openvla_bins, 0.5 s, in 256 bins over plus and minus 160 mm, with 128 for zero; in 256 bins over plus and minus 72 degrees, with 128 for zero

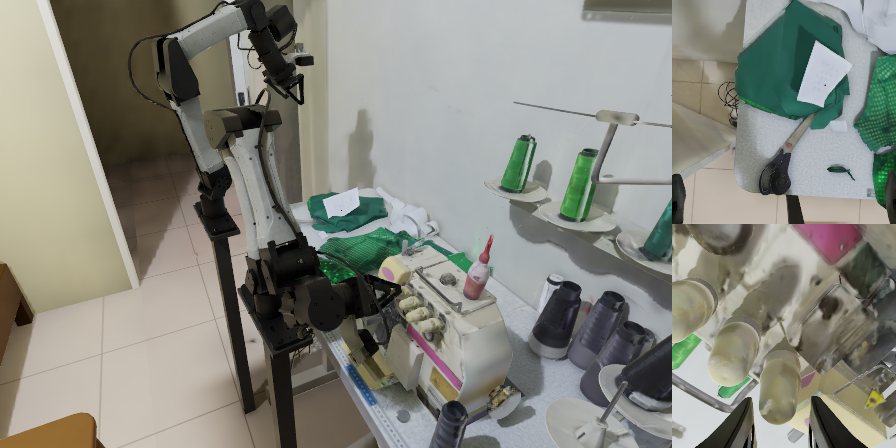R 96 121 710, 89 -7 44, -41 28 87, 29. L -124 -364 1134, 40 66 63, 50 42 -76, 98. Camera 659, 0 -86 -51

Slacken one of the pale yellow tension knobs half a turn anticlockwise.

128 128 128 128 128 128 74 128 128 128 128 128 128 255
